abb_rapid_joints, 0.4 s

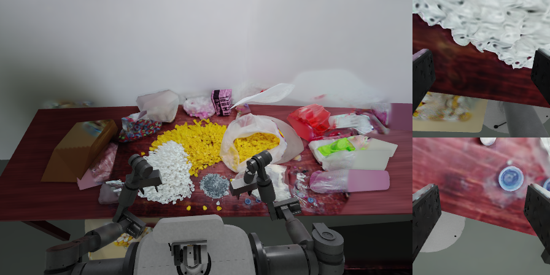R joints 140 -86 -105 -100 26 147 15, 381 -255 110, 0 0 -100, 25 -97 0, 59. L joints -119 -101 125 -111 -13 140 -52, 444 258 111, -1 0 -100, 11 -99 0, 68. Camera -98 -32 1252, 62 -3 -79, -7 -100 -1
T_ROB_R: MoveAbsJ [140.3,-85.6,-105.2,-100.4,26.4,146.5,14.9], vmax, fine, tool0;
T_ROB_R: g_MoveTo 59.4;
T_ROB_L: MoveAbsJ [-118.9,-100.7,124.7,-111.1,-13.2,140.0,-52.0], vmax, fine, tool0;
T_ROB_L: g_MoveTo 68.3;

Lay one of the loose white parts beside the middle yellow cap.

T_ROB_R: MoveAbsJ [141.0,-83.5,-105.9,-101.2,30.2,146.7,16.8], vmax, fine, tool0;
T_ROB_R: g_MoveTo 60.4;
T_ROB_L: MoveAbsJ [-116.0,-108.2,136.3,-103.5,-10.2,133.7,-66.3], vmax, fine, tool0;
T_ROB_L: g_MoveTo 44.4;
